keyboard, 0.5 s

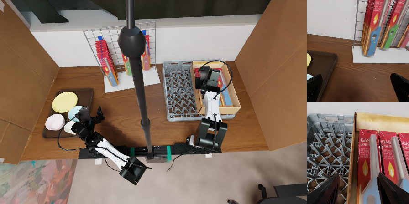R 297 740 584, 2 59 80, 100 -9 4, 50. L -372 776 393, -10 13 99, 99 -12 11, 91. Camera 976, -1 87 49, 100 1 0

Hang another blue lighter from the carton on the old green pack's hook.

R> d58 f1 s8 k11 e3 l1
